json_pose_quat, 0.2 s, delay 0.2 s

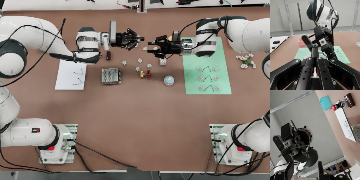R 469 -34 249, 2 100 1, -44 1 -90, 46. L 505 6 278, 1 -100 0, -100 -1 -8, 3. Camera -53 25 1032, 33 3 -94, 0 -100 -3
{"right": {"position": [0.469, -0.034, 0.249], "rotation": [0.693, -0.686, 0.163, 0.153], "gripper": 0.046}, "left": {"position": [0.505, 0.006, 0.278], "rotation": [0.476, 0.483, -0.518, 0.522], "gripper": 0.003}}

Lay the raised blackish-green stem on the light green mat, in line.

{"right": {"position": [0.470, -0.035, 0.249], "rotation": [0.693, -0.686, 0.163, 0.152]}, "left": {"position": [0.496, 0.003, 0.285], "rotation": [0.477, 0.475, -0.526, 0.520], "gripper": 0.000}}
